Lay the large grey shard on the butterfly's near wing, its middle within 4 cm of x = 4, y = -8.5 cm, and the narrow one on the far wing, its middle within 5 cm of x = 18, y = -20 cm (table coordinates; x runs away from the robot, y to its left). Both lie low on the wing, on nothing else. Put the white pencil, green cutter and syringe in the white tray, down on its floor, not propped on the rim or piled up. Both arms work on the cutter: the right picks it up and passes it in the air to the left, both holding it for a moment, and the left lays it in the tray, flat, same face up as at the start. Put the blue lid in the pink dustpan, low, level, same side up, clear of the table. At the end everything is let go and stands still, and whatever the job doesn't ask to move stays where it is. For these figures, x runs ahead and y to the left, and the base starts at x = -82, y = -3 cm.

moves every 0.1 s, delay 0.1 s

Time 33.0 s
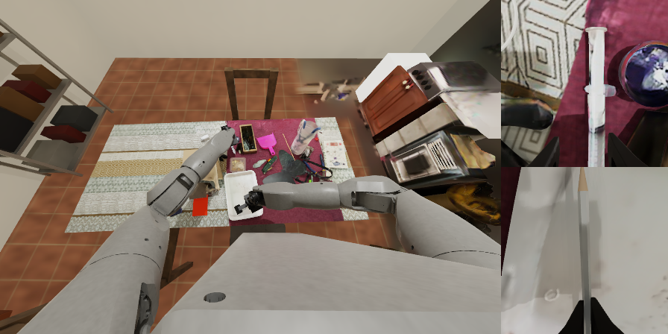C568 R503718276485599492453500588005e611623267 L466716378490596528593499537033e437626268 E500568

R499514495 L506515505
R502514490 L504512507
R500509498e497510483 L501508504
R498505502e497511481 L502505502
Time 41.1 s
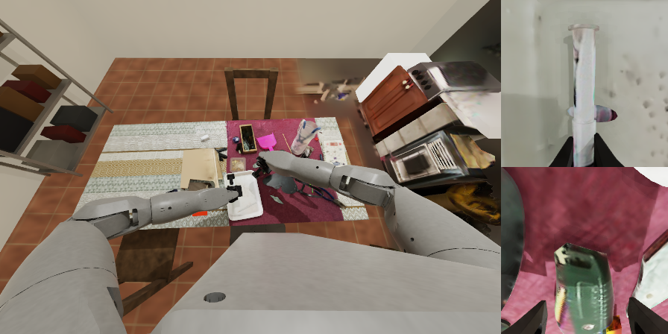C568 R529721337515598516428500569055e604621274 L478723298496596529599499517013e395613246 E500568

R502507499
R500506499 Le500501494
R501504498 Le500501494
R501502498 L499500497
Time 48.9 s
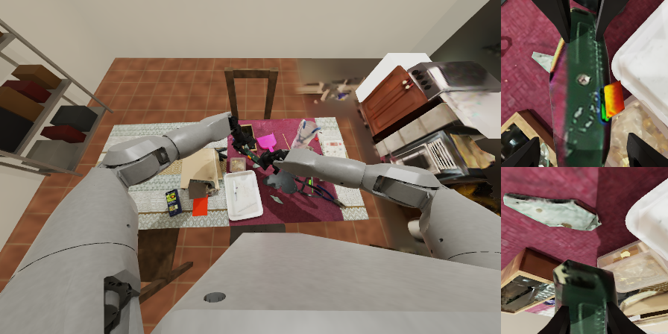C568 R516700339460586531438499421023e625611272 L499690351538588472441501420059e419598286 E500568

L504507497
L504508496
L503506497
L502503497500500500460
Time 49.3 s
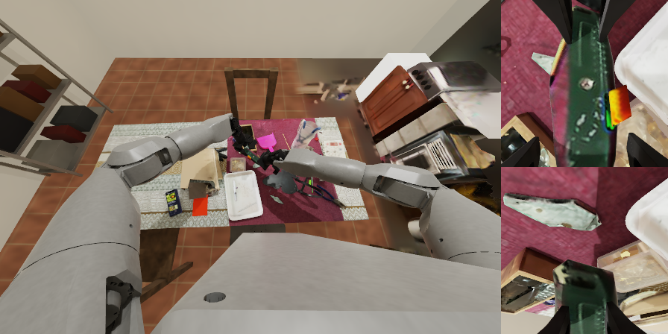C568 R516700339460586531438499421023e625611272 L500692351538588473441501420059e420599286 E500568

L501501498500500500460
L500500499500499500460
L500500500500499499472
L501500500500499499473
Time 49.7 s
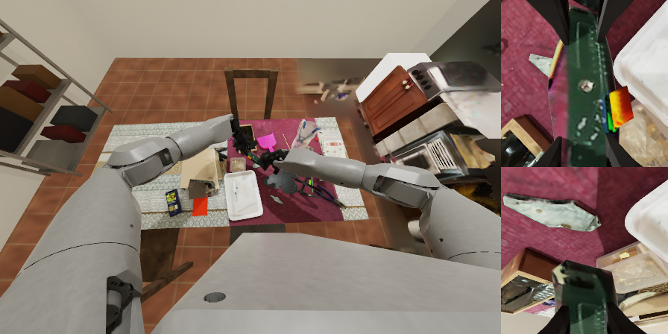C568 R516700339460586530439499421023e625611272 L501693350538588472440501420028e421600286 E500568

L500500500500499500473
hold
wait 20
R500499500500500500540
R500499500500500500540
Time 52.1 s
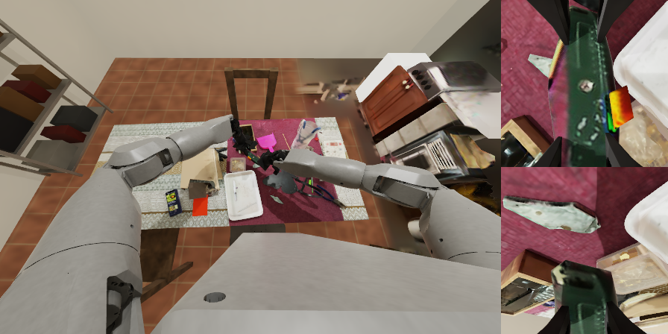C568 R516700339460587530438499421023e625611272 L501693350538588472440500420028e421600286 E500568

R499499499500499500534
R501501499501499498514 L499498497
L499498498
L500498499
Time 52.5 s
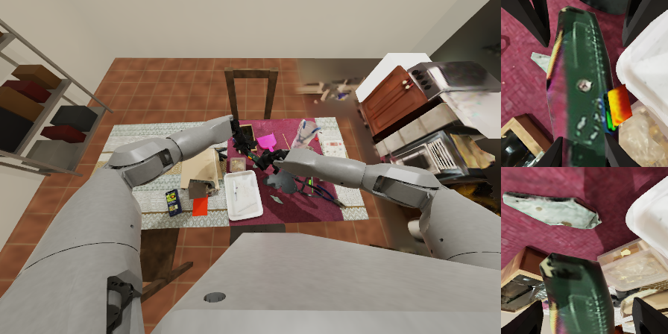C568 R516700339459586531438499422061e625611272 L501693351539588473442501419027e421600286 E500568

L500498499
L501498500
R507493495 L489493509
R513488490 L478489517
R517486489499502500500 L473488514501496499490
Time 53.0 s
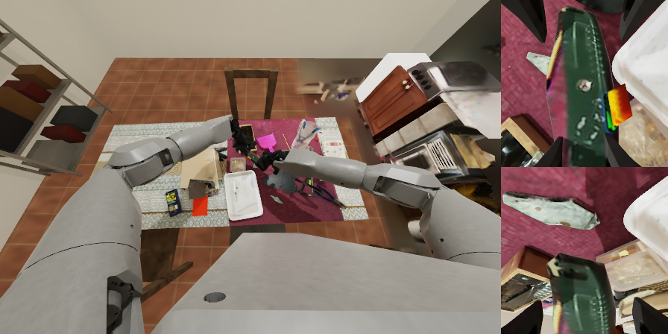C568 R516698337459586531439499421062e626611271 L499693351538588471440500420027e420600286 E500568

R522489493499504500500 L475487509502491498490
R518494499497510500500 L477492492502485498490
R513499499494516500500 L480498478501481498490
R509502497493518500500 L483503466500480497490
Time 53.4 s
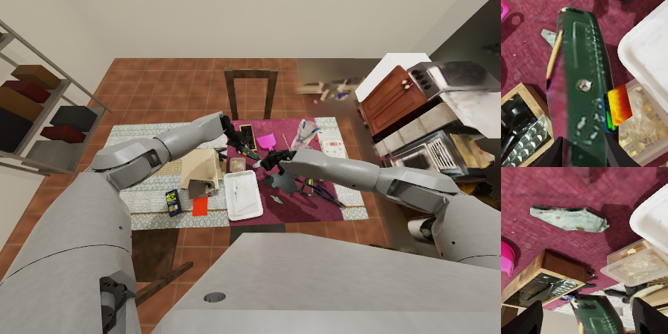C568 R523694337462587533433499426062e632609268 L492689355543588479449504414027e414597283 E500568

R505504494492517501500e496507494 L482505463500480497490
R504504496493516501500e495505497 L481504465500480497490
R505501501494517500500 L482501468501480497490e466502455
R504498506495518500500 L484501469501481498490e471503456
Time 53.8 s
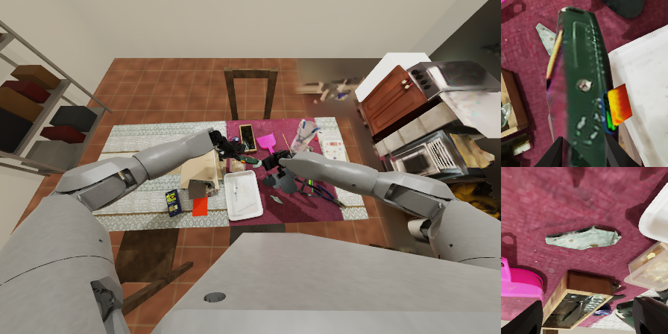C568 R528696337473590533415493448062e631613264 L487690341552585495479507402027e396598266 E500568

R502502501494517501500 L488502467501480497490
R500505498493517501500 L490507462499481497490
R500507497493518501500 L491509462499481497490
R497506499493518501500e486509499 L495507467500481497490
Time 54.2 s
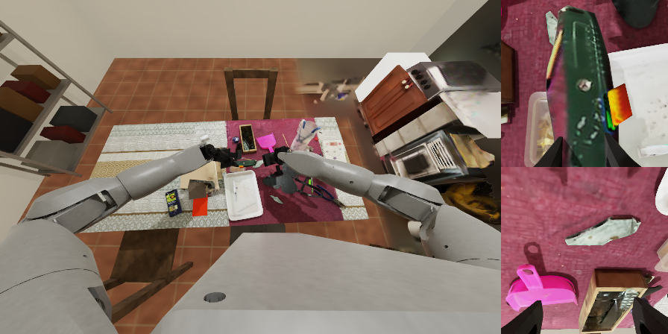C568 R530695340480593532405490469062e628616263 L484690332555583511504510401027e388599253 E500568

R495505501493517501500e484508501 L497505471500481497490
R494504503494517500500 L500505473500481497490
R491503504495518500500 L502505475501481497490
R488507501494517501500 L504508472500481497490
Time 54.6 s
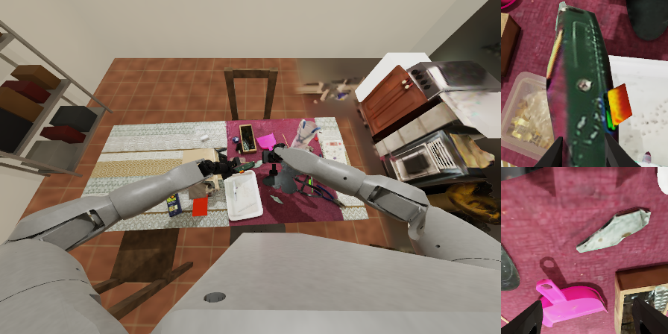C568 R531697342489595528401489499062e621621263 L483692322553579530537511408027e383601239 E500568

R486509499493517501500 L505508472499481497490
R487509499493518501500 L507508473500481497490
R486507501494518501500 L509508474500481497490
R486507502494517500500 L511509474500482497490
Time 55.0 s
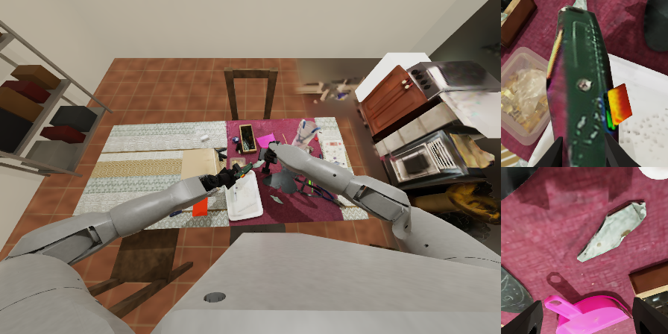C568 R527700343496598522404490526062e612626263 L484695314545577546562511422027e382605229 E500568

R487508501493517500500 L516508474500482496490e513522470
R486507501494518501500 L517507475501482495490e516524469
R487507501494518501500 L515507475501479495490e518524468
R487508500493517501500 L516510469500479495490
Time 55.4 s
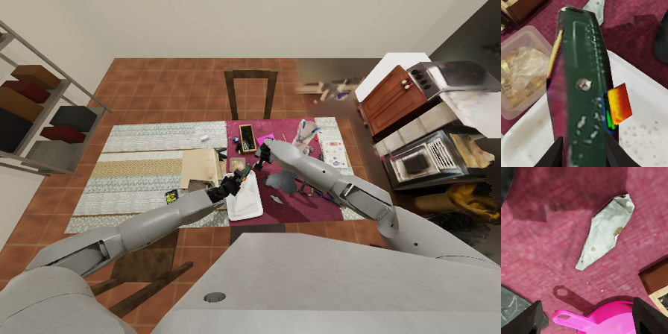C568 R524703345501599514414493550062e602629264 L486698308534573559581510442027e387613219 E500568

R487508500493518500500 L519511469500481495490
R487507501494518500500 L518509473500481495490
R486506501494518501500 L515506477501481496490
R490504499496510501500 L514506480501481496490
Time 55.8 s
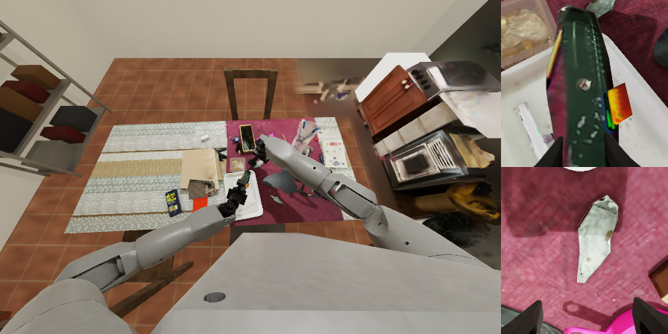C568 R521706346503600506429498571062e592631265 L492703297520571567594505467027e395622208 E500568

R494502498498503500500 L514508480501481496490e536523461
R497500497 L510513485500487497490e532519464
L507516487500493498490e526513471
L505517488499497499490
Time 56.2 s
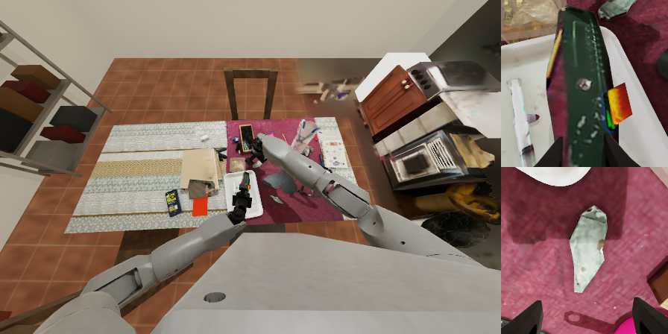C568 R518707346503600503434500575062e588631266 L495706293508569572599501488027e405630198 E500568

L503511494
L499506501501498500490
L500504502e514504485
L501504501e516505481
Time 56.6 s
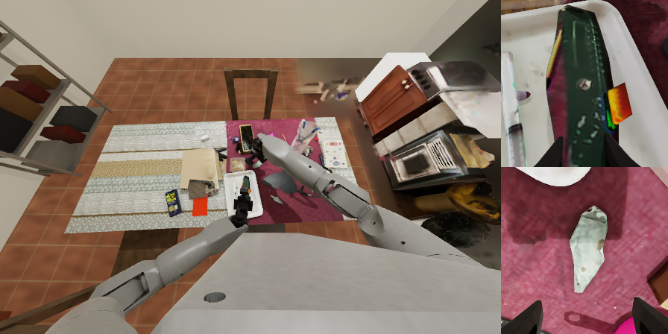C568 R518707346503600503434500575062e588631266 L495711291507569572600500490027e410632193 E500568

L503507495
L506510489498500499490
L502505495
Le509501490
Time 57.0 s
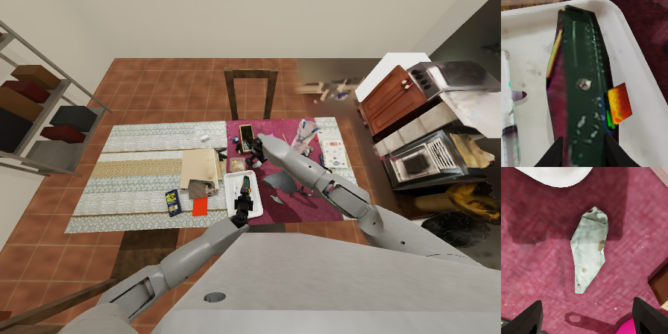C568 R518707346503600503434500575062e588631266 L496714290506570572600500491027e414633189 E500568

L500498501e508501491
L501498498
L503500495
L502499498
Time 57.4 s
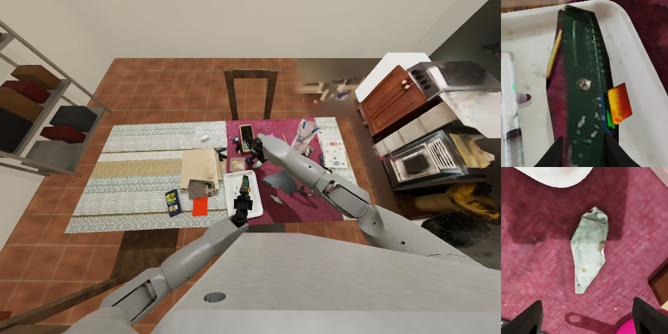C568 R518707346503600503434500575062e588631266 L495714292506569572600500492027e416634187 E500568

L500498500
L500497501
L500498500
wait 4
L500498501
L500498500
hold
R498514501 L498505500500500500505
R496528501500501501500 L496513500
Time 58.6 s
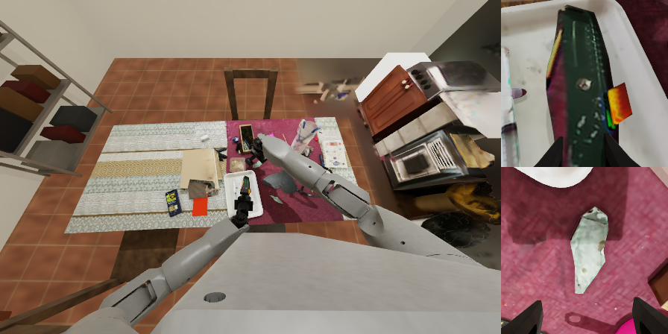C568 R518708346503600503434500575062e588631265 L496714290506569572600500491027e416634187 E500568

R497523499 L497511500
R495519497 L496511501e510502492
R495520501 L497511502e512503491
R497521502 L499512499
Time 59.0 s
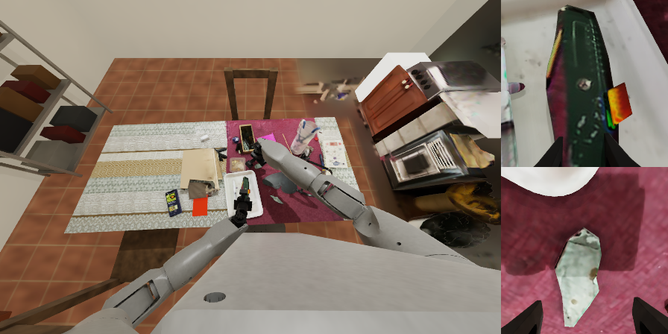C568 R518718346502600502435500576062e584632265 L494719292506569572600500491027e417635186 E500568

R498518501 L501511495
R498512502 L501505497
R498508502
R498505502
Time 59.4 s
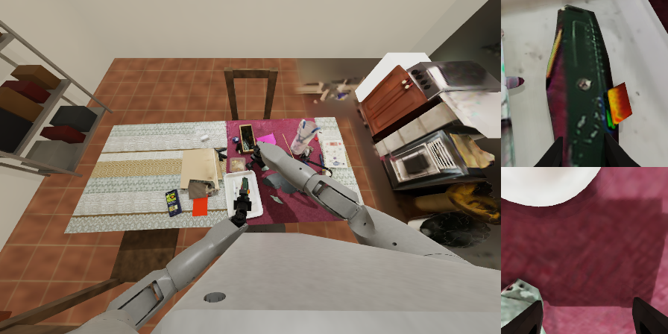C568 R518725346503600501435500576062e580633265 L494722291506569572600500492027e420636185 E500568

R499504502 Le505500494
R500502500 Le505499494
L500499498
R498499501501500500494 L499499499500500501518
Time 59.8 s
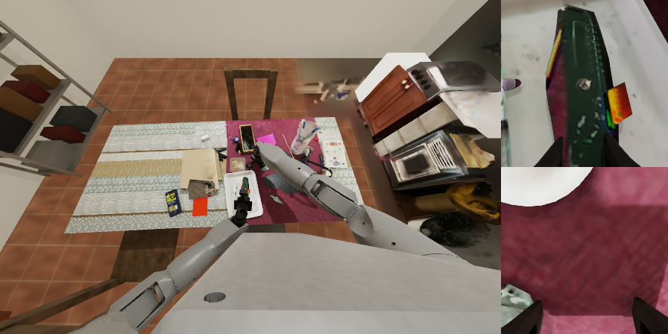C568 R518727347502600502435500576062e579632265 L495722291506569572600499492027e421636183 E500568

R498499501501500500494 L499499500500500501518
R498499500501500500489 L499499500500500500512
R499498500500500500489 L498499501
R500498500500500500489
